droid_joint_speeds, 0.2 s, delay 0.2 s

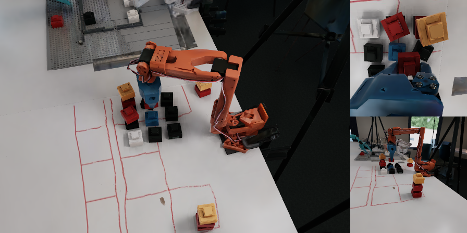R joints 29 -1 9 81 -62, 169 -108 66, 4 -5 -100, -6 -100 5, 31. Camera 214 303 658, -13 -50 -85, -97 25 0

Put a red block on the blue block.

[-0.02, -0.02, 0.02, 0.00, -0.01, 0.85]
